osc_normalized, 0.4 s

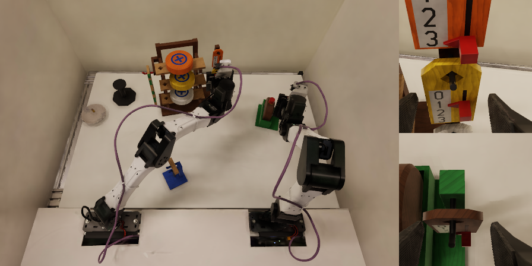R 454 -389 123, 88 -24 -41, -26 -97 1, 51. L 561 -90 201, 99 10 -2, 10 -99 2, 55. Camera -166 -8 964, 50 -1 -86, 0 -100 1

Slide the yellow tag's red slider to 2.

[0.000, 0.000, 0.000, 0.000, 0.000, 0.000, -0.21, -0.017, -0.035, -0.029, -0.002, 0.006, -0.011, 0.24]
